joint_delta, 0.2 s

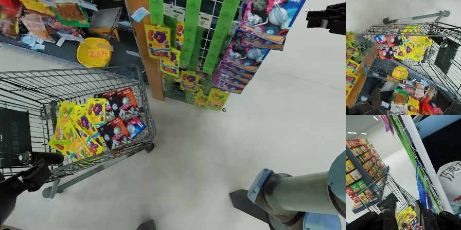R joints 36 -85 83 -29 -30 -302, 509 -386 1192, 45 85 -26, 71 -52 -48, 33. L joints 72 -127 111 -103 -83 -15, 371 362 1172, 49 -2 -87, 0 100 -2, 88. Camera 253 59 1717, 24 -8 -97, -31 -95 0

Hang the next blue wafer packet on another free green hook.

R493488496520494494499
